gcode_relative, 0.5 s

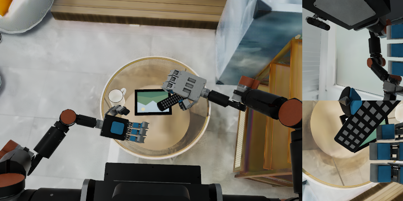R 498 -106 196, 18 -8 -98, -84 -53 -11, 23, tips -99 -60 140, -100 -112 136, -62 -109 119, -38 -126 117. L 358 93 257, -16 -43 89, -58 -69 -44, 64, tips -101 57 140, -113 137 143, -84 151 141, -55 163 136. Camera 57 -5 1236, 37 2 -93, 3 -100 -1

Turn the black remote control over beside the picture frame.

T1 G91 G1 X29.7 Y-46.0 Z-25.7 A-10.1 B2.0 C-15.1 S22.0
T2 G91 G1 X0.0 Y0.0 Z0.0 A0.0 B0.0 C0.0 S68.0
